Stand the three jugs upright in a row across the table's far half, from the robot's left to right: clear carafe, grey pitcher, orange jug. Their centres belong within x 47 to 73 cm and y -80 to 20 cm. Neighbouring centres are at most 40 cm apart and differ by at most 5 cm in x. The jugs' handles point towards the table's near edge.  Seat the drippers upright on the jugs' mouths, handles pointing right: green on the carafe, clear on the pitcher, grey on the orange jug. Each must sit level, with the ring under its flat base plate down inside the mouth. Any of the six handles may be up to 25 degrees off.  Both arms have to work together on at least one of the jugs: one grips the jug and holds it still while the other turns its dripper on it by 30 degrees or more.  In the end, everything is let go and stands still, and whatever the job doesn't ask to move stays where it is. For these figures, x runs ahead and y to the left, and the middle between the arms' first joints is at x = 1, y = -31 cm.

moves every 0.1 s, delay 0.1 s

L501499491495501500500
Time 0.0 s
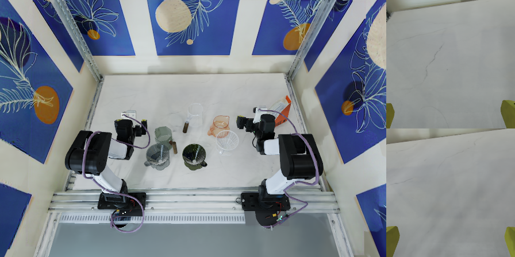C559 R568717404488539591598518505093 L425720402489540591599511507093

L501498482489501500500
L508487478486504499460
L514479478484507498460
L529478480480511498476
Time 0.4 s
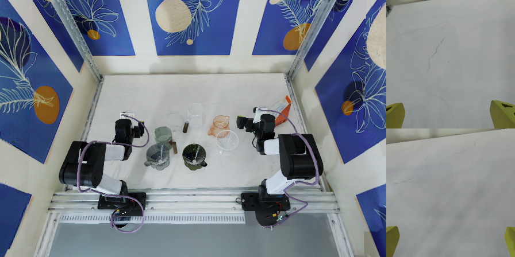C559 R568717404488539591598518505093 L425717397489547588599512506063

L544479481476515497500
L563483476471519497500
L572486471468520498500
L578488467467521500500
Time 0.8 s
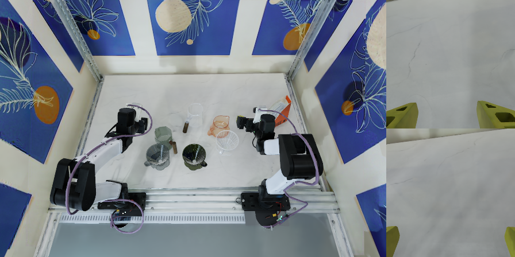C559 R568717404488539591598518505093 L439707394503561579599511488050

L579491466466520501500
L576498467465519504500
L573499467466517506500
L564498473472515506500
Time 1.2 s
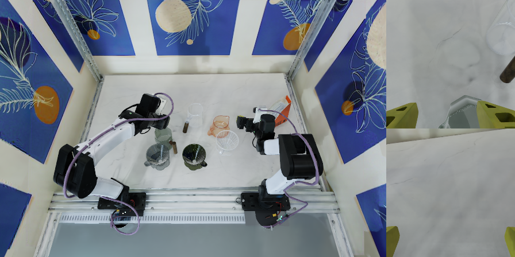C559 R568717404488539591598518505093 L467700388518580558592506462050

L557497478477513506500
L538507487484509504500
L525516494488505503500
L510516494492502503500
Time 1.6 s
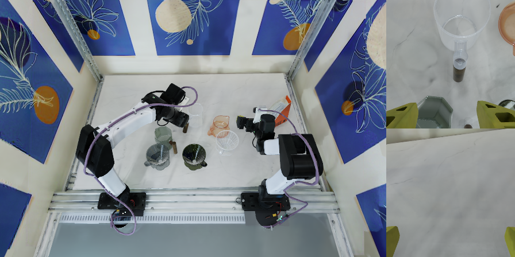C559 R568717404488539591598518505093 L486699386521589540586503449050

L506508494494501501500
L505498495497501500500
L505495495
L505495495
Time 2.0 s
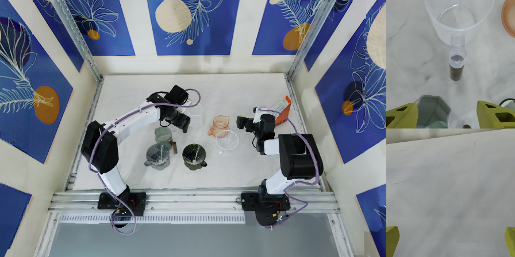C559 R568717404488539591598518505093 L486703385519591536586503449050

L505496495
L504497496
L502500497
L500502498
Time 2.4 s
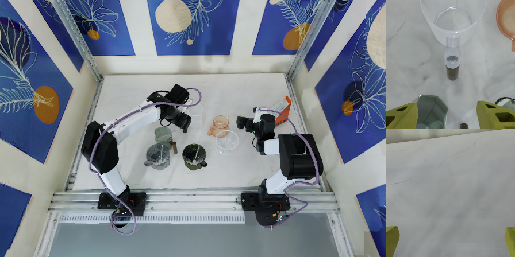C559 R568717404488539591598518505093 L488701385520591536585502448050

L500502499
hold
hold
hold
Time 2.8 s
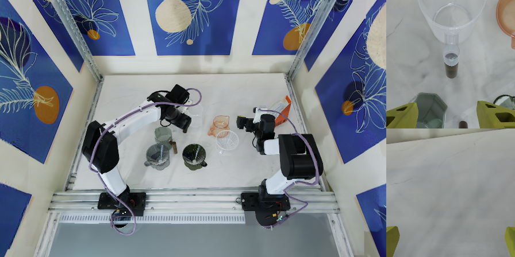C559 R568717404488539591598518505093 L487702384519592534585502448050

hold
L506506506501500499500
L512512512502500498500
L515518516502500498500
L517519520504500497500
L517521522505500496500
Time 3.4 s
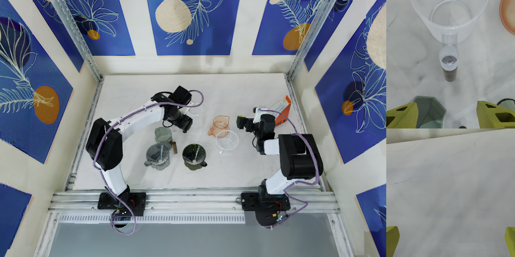C559 R568717404488539591598518505093 L489707385518593532585502448050

L517525523506500496500
L514529520505500496500
L510532517503500498500
L505526510
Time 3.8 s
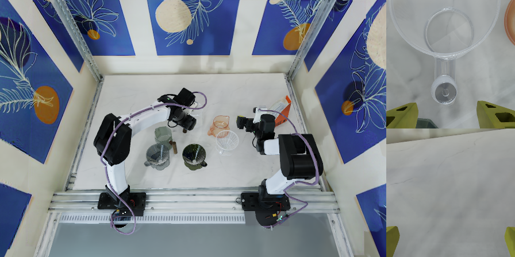C559 R568717404488539591598518505093 L493715390519592534585501448050

L502519506
L500511504502500499500
L500508503
L499507503
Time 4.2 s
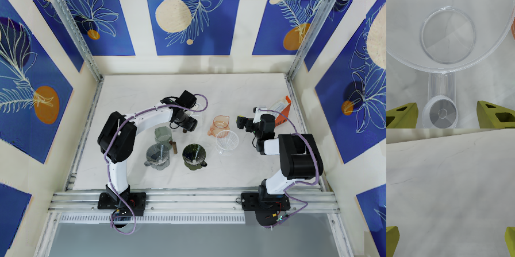C559 R568717404488539591598518505093 L494719391519592534585501448050

L499508502
L499508502
L499508502
L498507501500500500460
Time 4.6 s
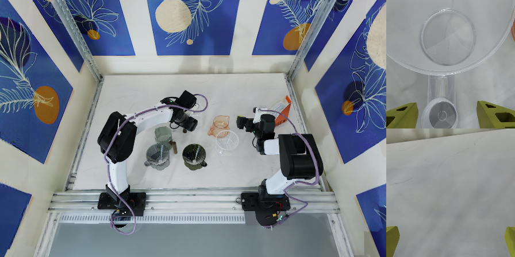C559 R568717404488539591598518505093 L494719392520592534585501448050

L498504501500499500460
L499502502500499500469
L499502501500500500480
L498502500500500500480
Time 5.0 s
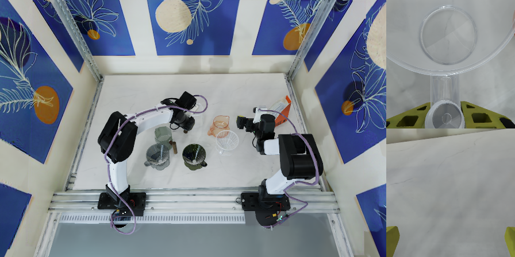C559 R568717404488539591598518505093 L495720392520592534585501448020

L497502498499500501480
L496494496
L495486494497500503490
L492474497497500502490
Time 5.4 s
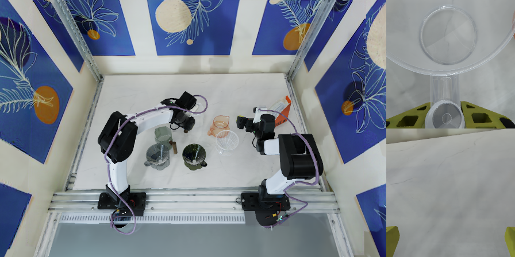C559 R568717404488539591598518505093 L495720392520591535585501448020

L489462500498499502490
L478461513500497500490
L465462528502494498490
L446466539503491498490
